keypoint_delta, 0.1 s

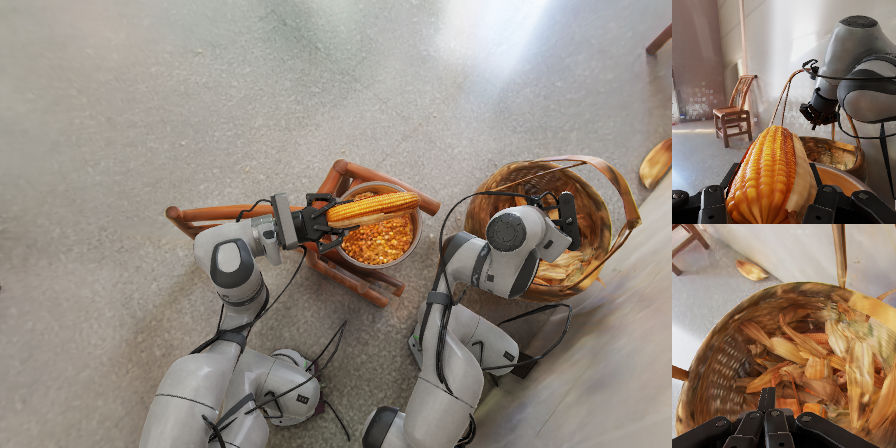R 512 983 294, 59 75 29, 13 27 -95, 0. L 37 901 282, 97 3 24, 24 3 -97, 56. Camera 1412, 0 96 28, 100 0 0

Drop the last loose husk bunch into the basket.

R496491499501498504501499504 L502501502490500538509503460
